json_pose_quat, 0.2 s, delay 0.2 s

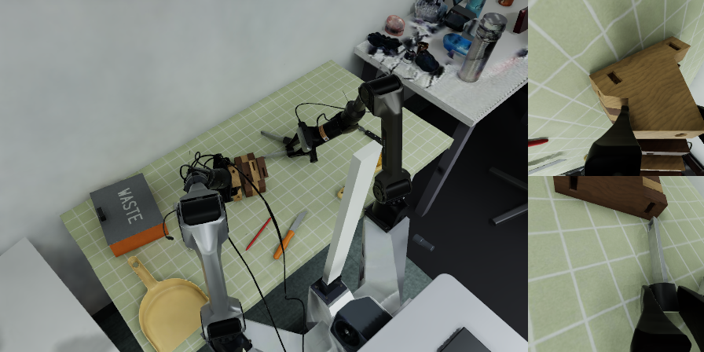R 365 -247 23, 50 57 -65, 87 -37 34, 28. L 362 0 86, 23 -66 -71, 77 -32 55, 64. Camera -321 443 1147, 47 -39 -79, -64 -77 0
{"right": {"position": [0.365, -0.247, 0.023], "rotation": [0.081, -0.720, -0.555, -0.408], "gripper": 0.028}, "left": {"position": [0.362, 0.000, 0.086], "rotation": [0.375, 0.811, 0.444, -0.064], "gripper": 0.064}}

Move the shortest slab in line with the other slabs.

{"right": {"position": [0.365, -0.247, 0.024], "gripper": 0.016}, "left": {"position": [0.363, -0.007, 0.098], "rotation": [0.386, 0.807, 0.443, -0.058], "gripper": 0.053}}
